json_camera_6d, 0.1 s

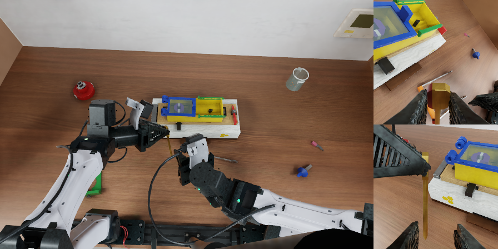R -13 78 695, -50 -50 70, 86 -33 38, 29. L -70 19 710, 85 -9 52, 52 30 -80, 18. Camera 836, 2 -45 -89
{"right": {"position": [-0.013, 0.078, 0.695], "rotation": [-0.043, -0.797, -0.603, 0.863, -0.333, 0.379], "gripper": 0.029}, "left": {"position": [-0.070, 0.019, 0.710], "rotation": [0.078, -0.951, -0.299, 0.520, 0.295, -0.801], "gripper": 0.018}}

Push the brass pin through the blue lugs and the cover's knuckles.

{"right": {"position": [-0.013, 0.078, 0.695], "rotation": [-0.042, -0.797, -0.603, 0.864, -0.333, 0.379], "gripper": 0.030}, "left": {"position": [-0.059, 0.027, 0.712], "rotation": [0.074, -0.959, -0.274, 0.472, 0.276, -0.837], "gripper": 0.001}}
